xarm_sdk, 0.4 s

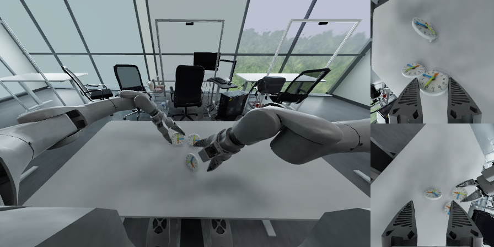R 205 -53 142, 36 31 -88, 75 47 47, 119. L 414 81 64, 8 -48 -87, -23 84 -49, 98. Base. Camera -115 25 576, 81 0 -59, 0 -100 0
right.set_servo_cartesian([204.9, -53.5, 142.2, 152.1, -3.5, 124.1])
right.set_gripper_position(845)
left.set_servo_cartesian([413.8, 80.7, 64.2, -150.8, -2.7, -166.1])
left.set_gripper_position(694)
base.move(0.0, 0.0, 0.0)

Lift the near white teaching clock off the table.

right.set_servo_cartesian([211.8, -45.4, 128.7, 151.9, -3.1, 124.9])
right.set_gripper_position(848)
left.set_servo_cartesian([413.7, 80.5, 56.8, -150.7, -2.7, -166.1])
left.set_gripper_position(484)
base.move(-0.1, 0.0, 0.0)
